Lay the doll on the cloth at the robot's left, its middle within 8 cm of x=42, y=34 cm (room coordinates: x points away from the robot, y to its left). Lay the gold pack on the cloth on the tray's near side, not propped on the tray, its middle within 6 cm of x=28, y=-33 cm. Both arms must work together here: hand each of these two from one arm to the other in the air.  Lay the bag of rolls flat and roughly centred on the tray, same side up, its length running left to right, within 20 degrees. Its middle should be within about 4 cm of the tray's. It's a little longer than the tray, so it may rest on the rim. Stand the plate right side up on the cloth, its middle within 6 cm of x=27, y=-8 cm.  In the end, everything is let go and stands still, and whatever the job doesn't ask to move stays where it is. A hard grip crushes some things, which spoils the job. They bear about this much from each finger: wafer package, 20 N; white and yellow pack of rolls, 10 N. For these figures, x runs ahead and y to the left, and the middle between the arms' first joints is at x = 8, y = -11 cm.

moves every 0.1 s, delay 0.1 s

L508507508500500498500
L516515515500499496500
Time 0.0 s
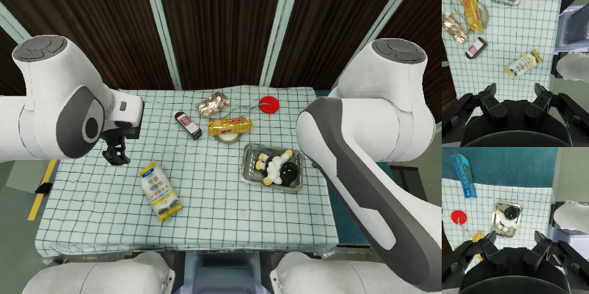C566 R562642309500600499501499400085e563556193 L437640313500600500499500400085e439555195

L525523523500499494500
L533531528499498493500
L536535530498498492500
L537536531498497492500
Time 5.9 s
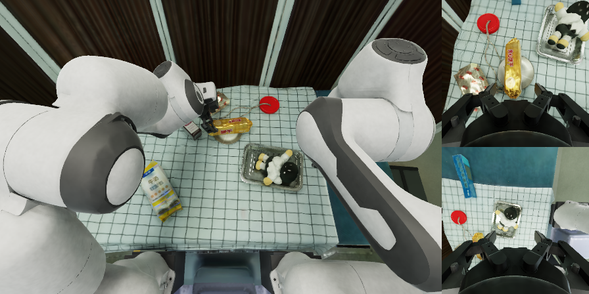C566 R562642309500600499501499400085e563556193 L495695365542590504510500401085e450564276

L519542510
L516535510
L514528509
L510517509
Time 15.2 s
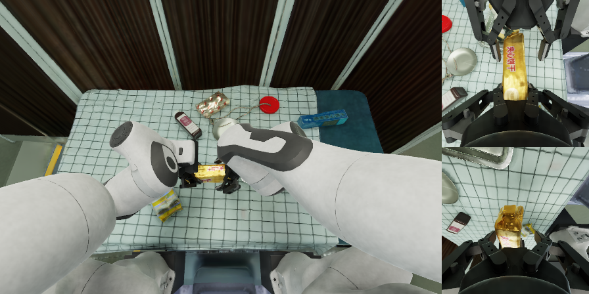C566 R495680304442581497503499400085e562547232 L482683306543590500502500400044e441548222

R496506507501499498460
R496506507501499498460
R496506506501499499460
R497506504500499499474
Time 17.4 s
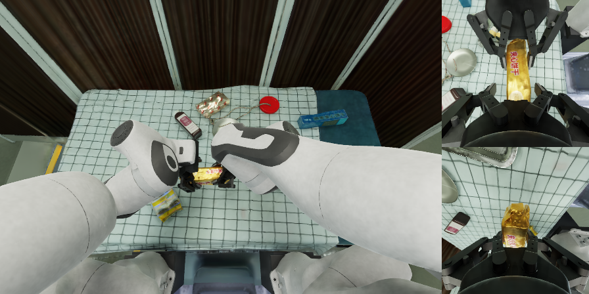C566 R494683305444582497505500400045e559548235 L482683306543590500501499400085e441548223

R502497502 L498501499
R501497502 L498501499
R500497501
R499497500 L493488499
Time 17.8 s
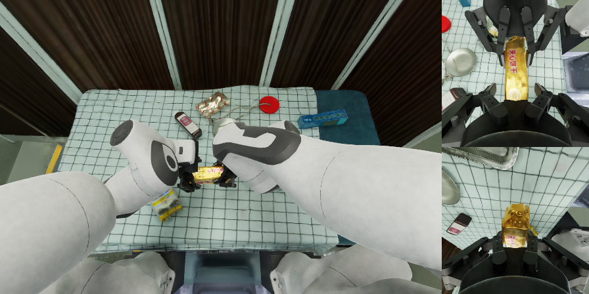C566 R494683306443582497504500400045e559548235 L482683306543590500501499400085e441548222

R499498500 L488476499
R509499499 L484464507501499498500
R518501498 L483456515501498496500
R525502497 L485457519502497495500
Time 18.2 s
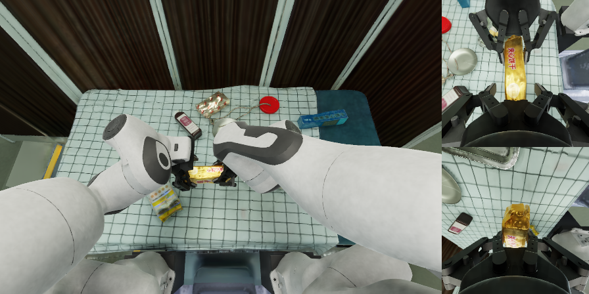C566 R495682307443582498503500400045e560548235 L478678306543590498499498400085e440548217

R536503494 L491467524501497494500
R545503492 L497478527500498494500
R550503491 L502488529499499494500
R552502491 L503495523499500496500
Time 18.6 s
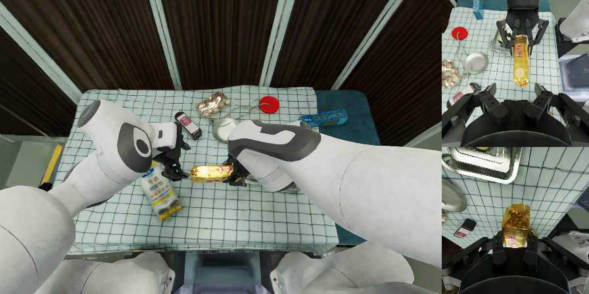C566 R504683307442582499502500400045e563548233 L474667312548588501502501400085e439549211

R551502490500497500500 L503502518499501497500
R551502490 L503505512
R550502490 L504506509
R551503491 L504505508
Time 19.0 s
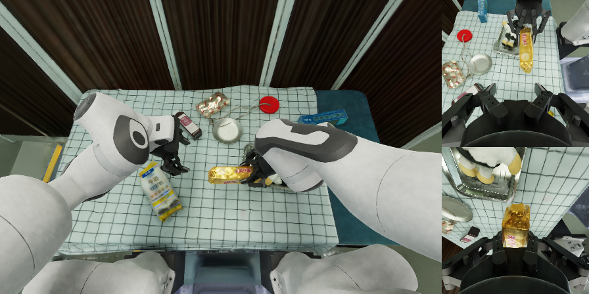C566 R519683306442581499502500400045e567547229 L474665315550587502502500400085e438549213

R550503491 L504504509e506497517
R550504491 L504503508e506498515
R550504490500497500500 L504503507
R550504490 L504502504
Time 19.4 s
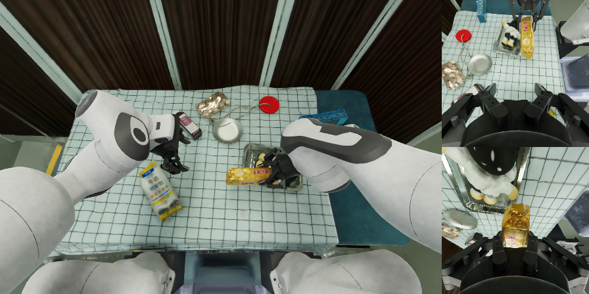C566 R536684305441581499502500400045e571548226 L474666317550586500501500400085e439548216

R549507488 L504501502
R548510486 L503499500
R547512484500497499500 L501498499
R543519478499497499500 L500498499
